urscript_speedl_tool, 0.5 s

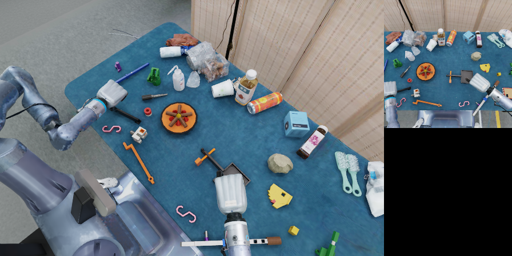R 108 719 159, -3 95 32, -24 -31 92, 56, tips -10 89 127, -22 135 145, -24 79 88, -41 80 79, -57 83 66. L -309 774 519, -9 99 15, 53 -8 84, 33, tips 1 96 123, 19 123 149, 19 78 80, 37 82 73, 54 83 64. Camera 850, 0 89 46, 100 0 0

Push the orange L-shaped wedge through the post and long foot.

speedl(in_tool([0.047, 0.090, 0.069, 0.21, 0.01, -0.39]), a=5) # right
rq_move(142) # right
set_thumb([0.002, 0.005, -0.007]) # right
set_index([0.000, -0.010, -0.001]) # right
set_middle([0.000, 0.000, 0.000]) # right
set_ring([0.000, 0.000, 0.000]) # right
set_little([0.000, 0.000, 0.000]) # right
speedl(in_tool([-0.012, -0.010, 0.073, 0.16, 0.22, -0.08]), a=5) # left
rq_move(185) # left
set_thumb([-0.001, 0.002, -0.003]) # left
set_index([0.000, -0.004, -0.001]) # left
set_middle([0.000, 0.000, 0.000]) # left
set_ring([0.000, 0.000, 0.000]) # left
set_little([0.000, 0.000, 0.000]) # left
